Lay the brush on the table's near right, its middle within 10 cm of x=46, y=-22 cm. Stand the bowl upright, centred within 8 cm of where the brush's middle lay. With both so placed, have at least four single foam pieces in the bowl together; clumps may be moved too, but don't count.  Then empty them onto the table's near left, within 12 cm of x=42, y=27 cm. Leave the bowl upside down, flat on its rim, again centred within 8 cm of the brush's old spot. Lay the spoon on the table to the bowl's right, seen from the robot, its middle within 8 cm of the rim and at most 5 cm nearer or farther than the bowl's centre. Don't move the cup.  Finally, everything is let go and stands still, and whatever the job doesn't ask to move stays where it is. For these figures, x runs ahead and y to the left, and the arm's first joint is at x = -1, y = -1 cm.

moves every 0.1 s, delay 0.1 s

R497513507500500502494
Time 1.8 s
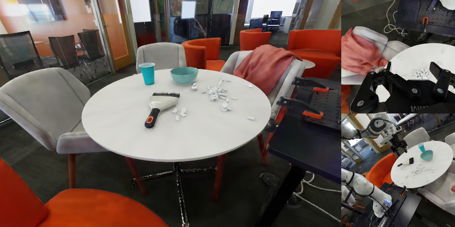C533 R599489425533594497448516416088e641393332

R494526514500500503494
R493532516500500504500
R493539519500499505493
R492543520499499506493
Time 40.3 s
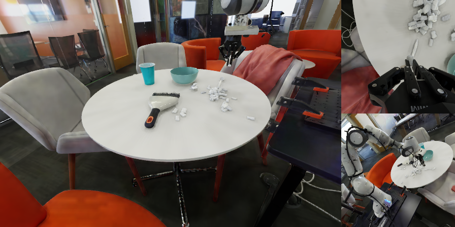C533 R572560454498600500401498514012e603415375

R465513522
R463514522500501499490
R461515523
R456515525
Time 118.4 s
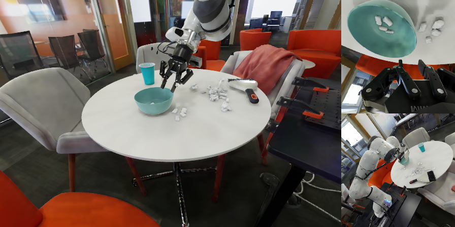C533 R493561383455575451585519451041e618448405

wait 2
R501511501
R501521501
R502531502
R502539503
R500542504
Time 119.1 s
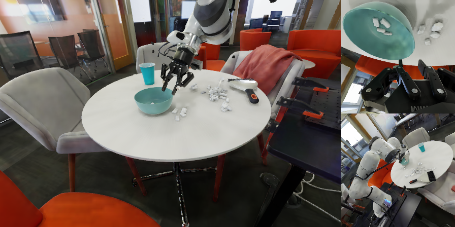C533 R495566383455574450585519451041e618452406

R498542505
R495531505
R495521505
R495512505503499499460
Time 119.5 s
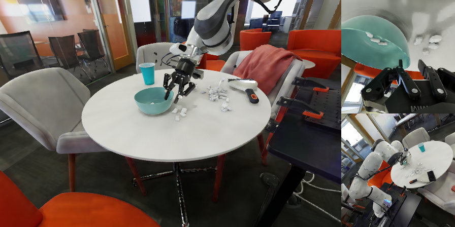C533 R495574382454573449584519450041e617457408

R496508505503499498460
R497507505503499498462
R498507504503499498472
R498508504503499498481
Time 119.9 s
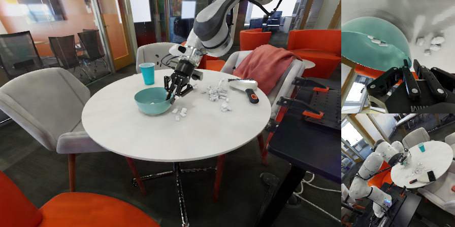C533 R494574383453573450584519450010e617458408

R498508504503499498491
R499508503503499498495
R499508503503499498495
R499508503503499498495
R499508503503499498495
R499508503503499498495
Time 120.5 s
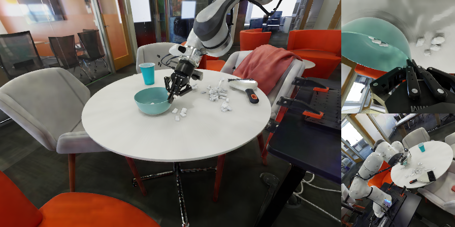C533 R494574383453573450584519450005e616458408

R499508503503499498495
R499507503502499498495
R500495503
R501482503
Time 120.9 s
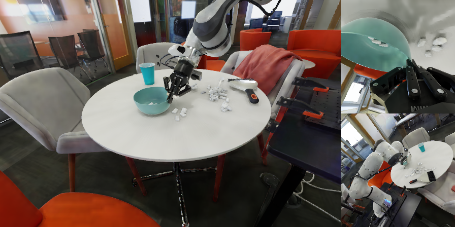C533 R493575383454573450585520451005e616458408

R502472503
R503463503
R506468502500500496495
R510477500500500495495
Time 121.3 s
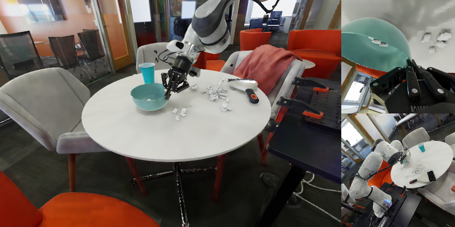C533 R491568384452573451584523451005e616456407

R512487498500500495495
R512492497499500496495
R511493497499500496495
R510493498499500496495
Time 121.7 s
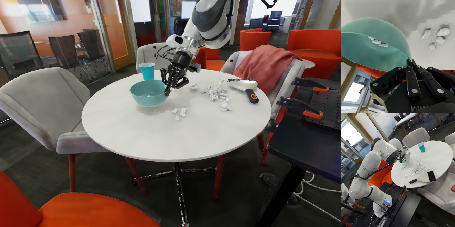C533 R492567384453574452585522451005e617453407

R510493499499500496495
R510493499499500496495
R510493499499500496495
R510493499499500496495
R510493499499500496495
R508493499499500497495
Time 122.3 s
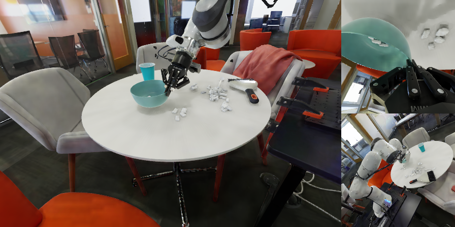C533 R493567384454574451585520451005e617453406

R506494499
R503496499
R501498499
R500499498
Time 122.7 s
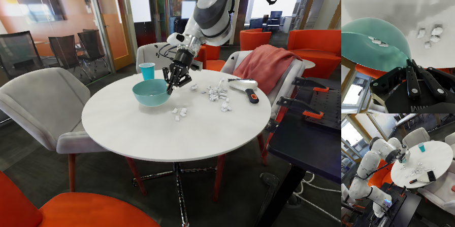C533 R494565384455575451585519451005e618451406

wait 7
R501492495496503496495
R503486490493505492495
R505479484489507487495
R507474480487509484495
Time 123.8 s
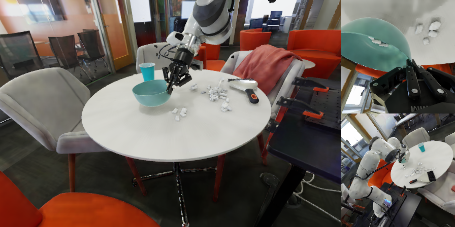C533 R494562381458574447584510447005e618449405

R508474479486509482495
R509476479485510481495
R509479479485510481495
R508481479485511481495
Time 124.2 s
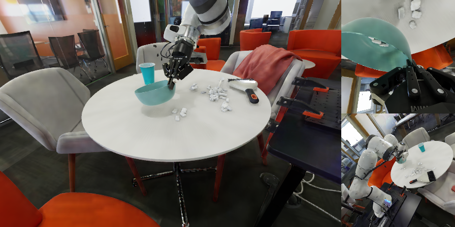C533 R497554374466571439578485439005e617444403

R507483479485510481495
R506483478485510481495
R505484479485510481495
R503484479486511481495
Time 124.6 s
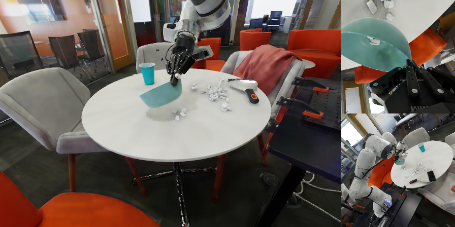C533 R500548366472565430566459437005e617440402

R503486480486511481495
R503487480485510481495
R503489480485510481495
R503490480485510481495
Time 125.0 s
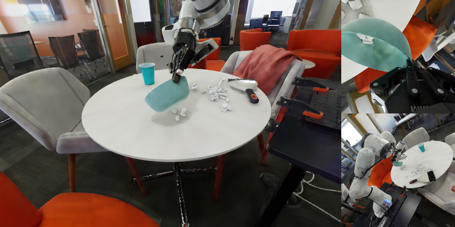C533 R502544359477558422549437439005e616439401

R503493480485511481495
R503496480485511481495
R504499480485511481495
R504502480485510481495
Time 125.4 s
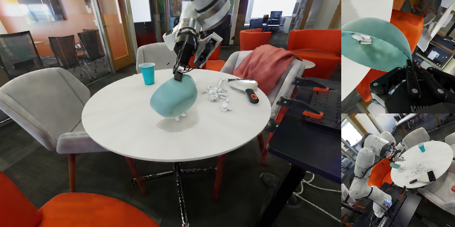C533 R504540352478548415528420447005e616439401

R504504480484510482495
R503505479484510482495
R501506482483511482495
R499507484482511481495
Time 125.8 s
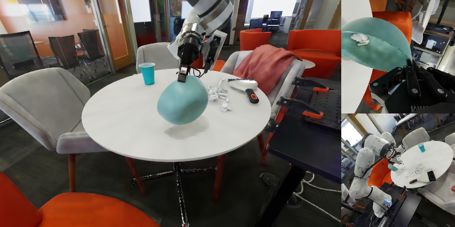C533 R506539345477539411507409459005e615440401

R495508491482511481495
R492509496482511482495
R485510508482511482495
R479510519481511482495
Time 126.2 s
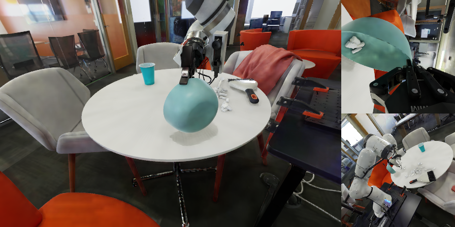C533 R507540343473528408485404475005e615443402

R476512528481511482495
R475514531481511482495
R477517531481511482495
R478519529481511482495
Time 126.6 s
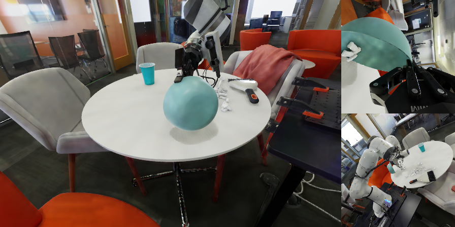C533 R502541351467518407465407494005e614449404

R480521528481511482495
R481521528481511482495
R474518531485512489495
R468514534489513495495
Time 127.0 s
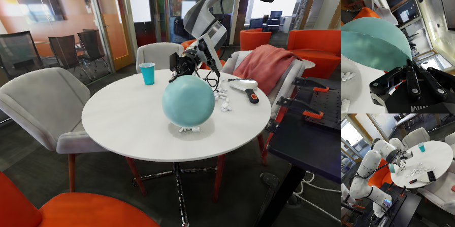C533 R498543360458509410450414514005e613455406

R463511536492514500495
R469510527495511501495
R468511527496511502495
R464512529497512503495
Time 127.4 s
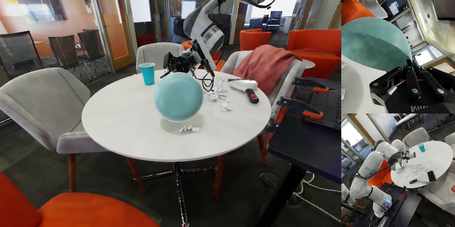C533 R491543369448504415453415524005e613460407

R459513533497515504495
R466515526498512504495
R466519527498513504495
R464521529498514505495
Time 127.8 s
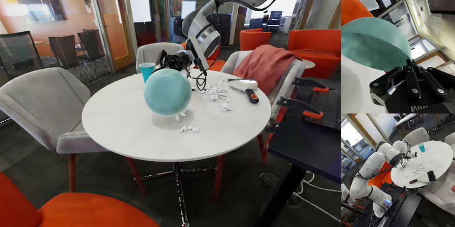C533 R482541378439501421459415531005e612464407

R460523534498516505495
R466523527498513505495
R468524525498512504495
R471525523499511504495
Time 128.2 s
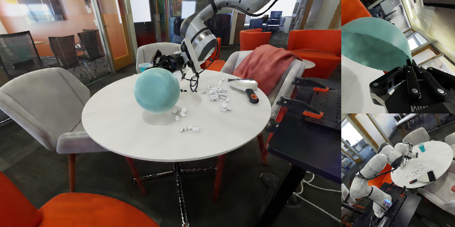C533 R474542386430496428466414537005e610470407

R472525522499511503495
R475525520499510503495
R478525517499509502495e483523493
R482525514500508502495e483520493
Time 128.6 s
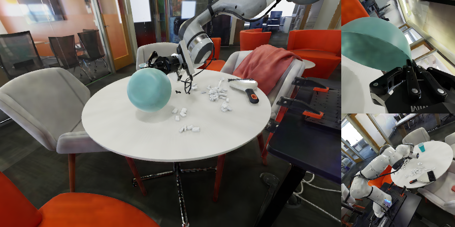C533 R468543392425492434472413541005e608475406

R486528510501506501495
R490530506501504500495
R493531505501504500495
R495533504501503500495
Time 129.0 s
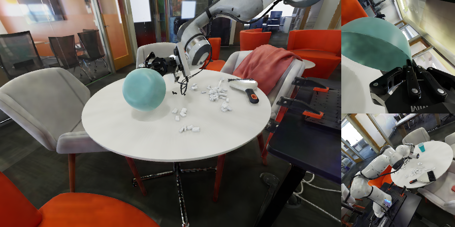C533 R464544394423491437475413543005e605477405

R496534504500503500495e485517492
R497532503e485514492
R497528501
R498524499
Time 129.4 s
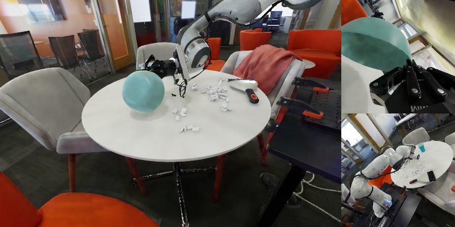C533 R463547396421490439476413544005e604478405

R499522498
R501522498
R502523498
R503523498
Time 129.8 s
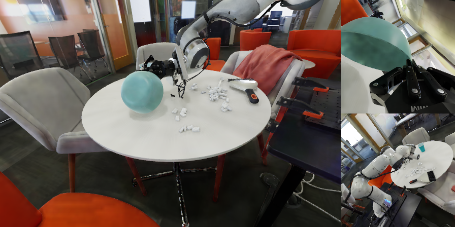C533 R463547396421491439476413544005e603478404

R502520498
R500516498
R500514498
R500514498
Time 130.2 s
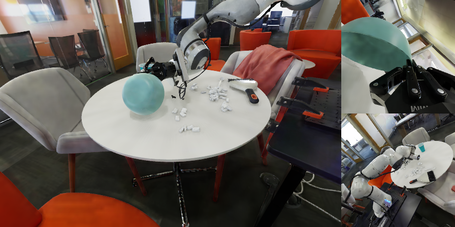C533 R463549396421491439476413543005e602479404

R500514498
R500514498
R500514498
R500513499
R500510499
R500505500
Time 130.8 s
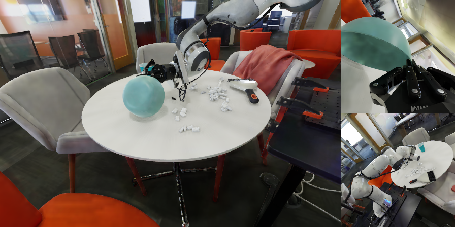C533 R463552395421492439476413543005e602480403

hold
hold
hold
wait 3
R500500500500500500525
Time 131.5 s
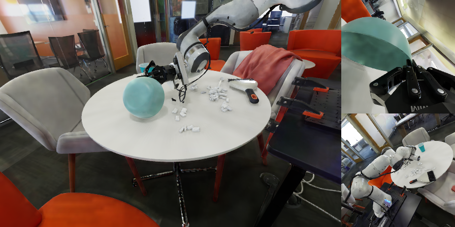C533 R463552395421491439476413543005e601481403

R500500500500500500525
R500500500500500500523
R500501500501500500514
R500501500501500500505
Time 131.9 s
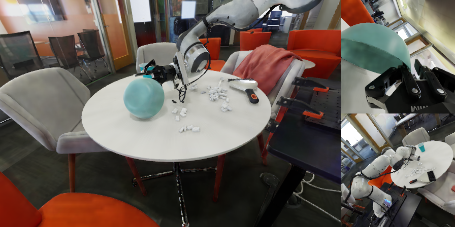C533 R463552395421491439477413543030e601481403

hold
hold
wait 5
R503501501506499502500
R506502502511498504500
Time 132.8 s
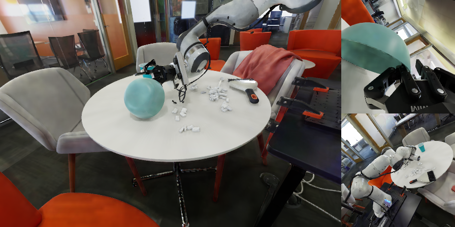C533 R463552395421491439478412542030e601481403

R510502503518496507507
R513502504522494508507
R516501504525493509509
R518500504526493510500
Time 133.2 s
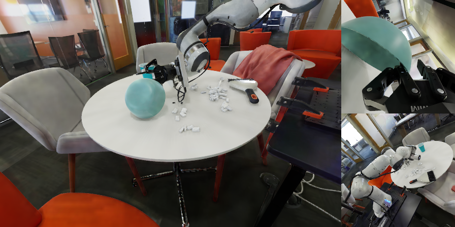C533 R465554397423496436485404525038e601480403

R518500504526492510508e500477501
R519501504526492509505e500476501
R518508505524488501515
R516514505522484493511
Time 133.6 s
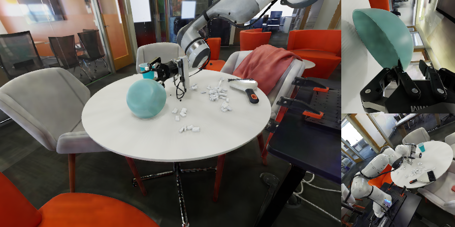C533 R468555399427505432493400500048e600477403

R512521505521484487522
R507525506521485483513
R503531504521488481523
R502535503521490480514
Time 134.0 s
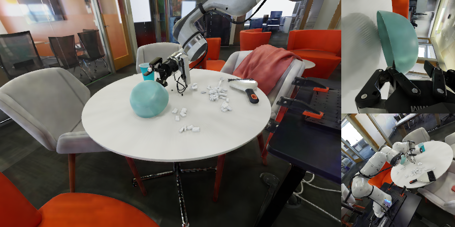C533 R471562401439528426484404477070e595473400

R502539505521494480517
R502542506521498480511
R507533516516500485505
R512523524510501489500
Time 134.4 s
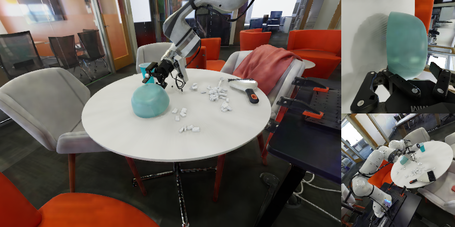C533 R470572402449551431472414457088e588471395

R518514534505501493500
R521509541502501495500
R520504538501503494500
R518501533499505493500
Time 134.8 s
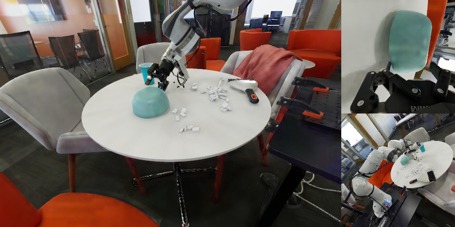C533 R473574412450557435468418452088e587471394

R515494526500511489500
R513487520501515485500
R515481517503519481500
R519477513504521479500
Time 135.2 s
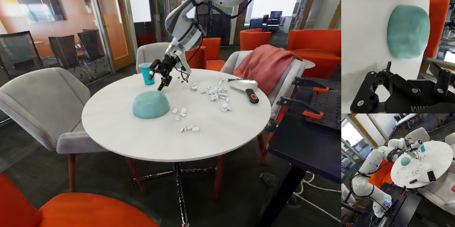C533 R474571421448562442456422456088e589467395

R532478513504522478500
R544481514504523478500
R556489514503521479489
R563496513502520481489
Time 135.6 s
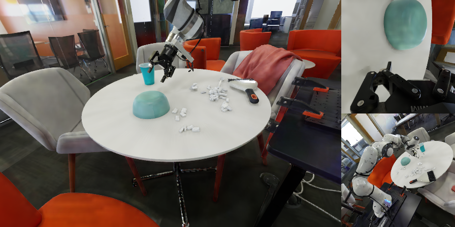C533 R479564428449574456435434464085e590453392

R566501511502518483491
R552503503501514487500
R550503502501513488493
R550502502501514488493
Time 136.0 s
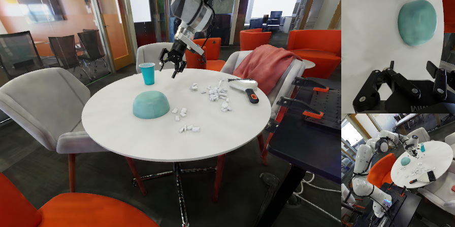C533 R492564434453581465423443472075e593442390

R555502506501515487495
R546502502501512489500
R546501502501512489493
R547501503501513489493
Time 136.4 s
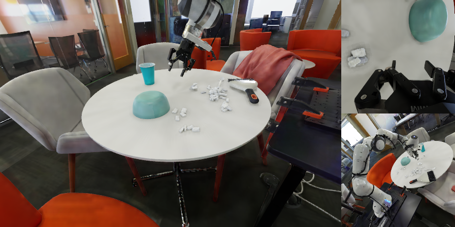C533 R504564439457586471415451480068e595436388

R552502505502515487494
R543502501501512489500
R545502501502512489492
R547502502502513488492
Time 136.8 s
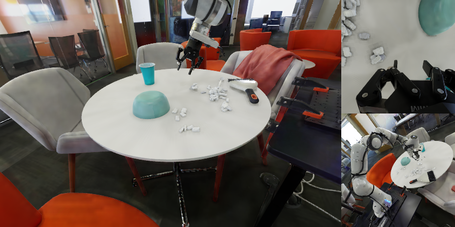C533 R515564444462590478410459490062e597431386

R553503505502514487493
R544503501502511489500
R545502501502511489493
R547503502502512488493
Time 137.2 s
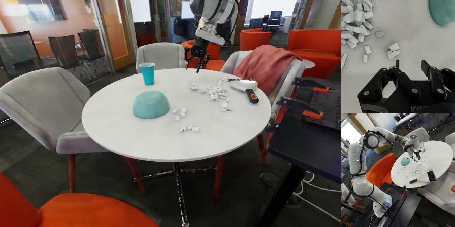C533 R526564448467593484406467500054e597428384

R552503504502514486493
R542503500501511489500
R542503500502511489493
R544503502502512489493
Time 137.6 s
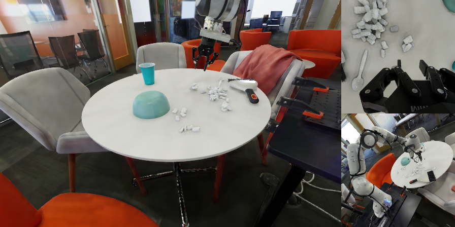C533 R537564453475596490403476510045e597425382

R551504504502513487495
R541504500501511489500
R542504501502511489492
R544504501502512489492
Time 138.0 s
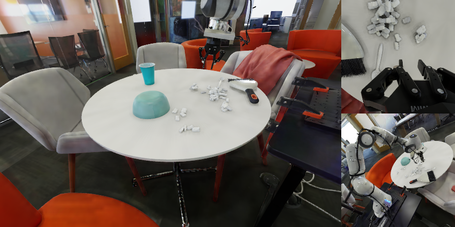C533 R549564458484599494403485520038e597424380

R549505504502513488495
R540505500501510490500
R536513499501510491496
R532520497501509492500
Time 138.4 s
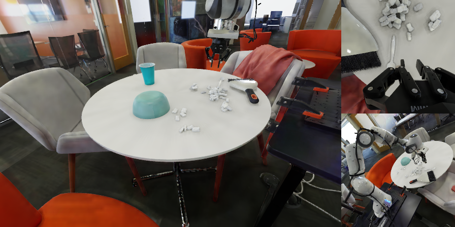C533 R560564462492600498405493531032e596424379

R531526497501509492500
R527527497501507492500
R520530496501504494500
R513529495500502495500
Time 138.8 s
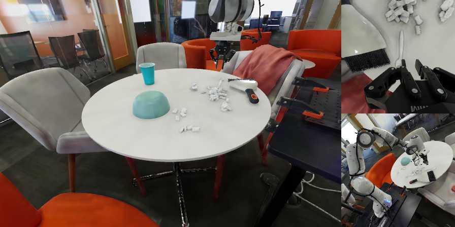C533 R566568463497600500407497537028e595425380

R508528494500501496500
R506525494500501497500
R504523496
R503522496
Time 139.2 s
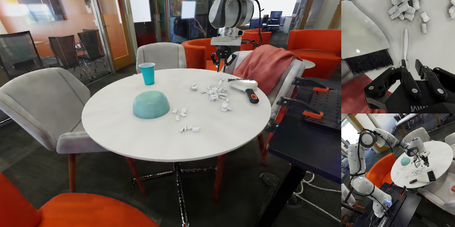C533 R568573463499600500407499537028e593428381

R503522496
R502523495
R501521495
R501518495
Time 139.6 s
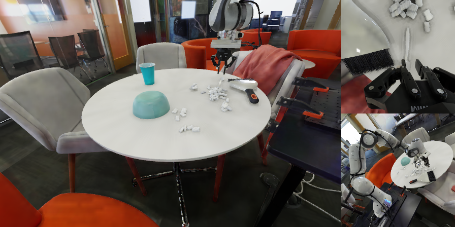C533 R569575463500600500407500537028e593429381

R500515495
R500513494
R500513494
R501513494
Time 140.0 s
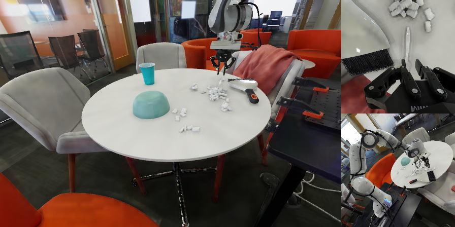C533 R568576463500600501407500537028e592430382

R501513494
R501513494
R501513494
R501513494
R501512494
R502508496
R502504498
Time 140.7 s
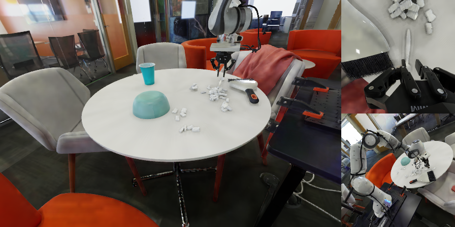C533 R568579462500600500408500538028e592431383

hold
hold
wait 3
R501498500
R501498500
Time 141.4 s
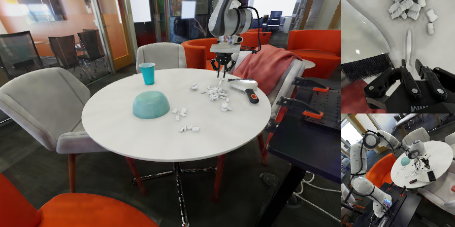C533 R569580462500600500408500538028e592432383

R500498500
R500498499
R500498499
R500498499
R500498499
R500498499
R500501500
R500503502
R500504502
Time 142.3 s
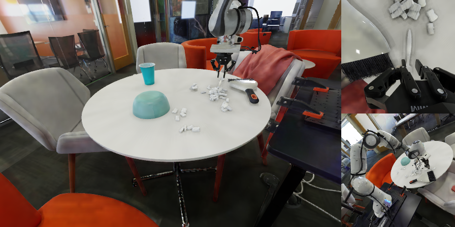C533 R569580462500600500408500538028e592432383

R500506503
R500509504
R500509504
R500511504
R500513505
